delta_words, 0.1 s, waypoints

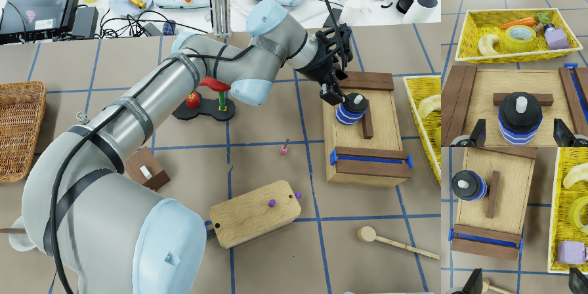R 459 477 325, 0 100 0, 100 0 9, 88. L 291 610 433, 73 67 -7, -9 -1 -100, 72. Camera 817, -4 91 41, 100 4 0

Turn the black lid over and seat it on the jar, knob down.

R right 0 L right 13 down 6 near 1 tipaway 0 close 38
